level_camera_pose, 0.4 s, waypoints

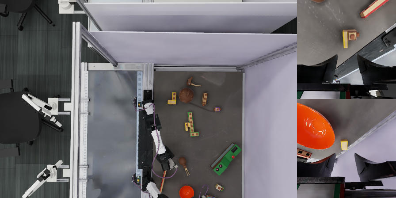R 256 1920 -789, 3 100 -7, 66 -7 -75, 68. L 58 1931 -374, 14 97 -21, -74 -4 -68, 67. Camera 2009, -3 100 2, 100 3 0
R564980053503600493566493425068 L515983157514597479426496432067

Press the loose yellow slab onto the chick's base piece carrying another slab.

R563987052500600499567499425068 L516987157517597481427500432068
